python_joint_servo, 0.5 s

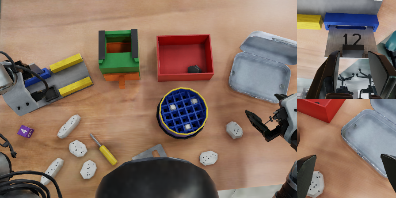R joints -7 -21 -42 -30 -15 51 82, 239 -270 92, 72 34 -60, 42 -91 -2, 82. L joints -67 71 -31 36 69 -66 -45, 347 329 95, 41 19 -89, -41 91 1, 36. Camera 113 16 689, 25 -1 -97, -4 -100 0
right.servo_j([-0.118, -0.372, -0.729, -0.519, -0.264, 0.882, 1.431])
right.gripper.move(0.082)
left.servo_j([-1.162, 1.236, -0.546, 0.624, 1.205, -1.143, -0.787])
left.gripper.move(0.036)

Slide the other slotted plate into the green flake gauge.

left.servo_j([-1.083, 1.306, -0.471, 0.458, 0.834, -1.128, -1.082])
left.gripper.move(0.042)
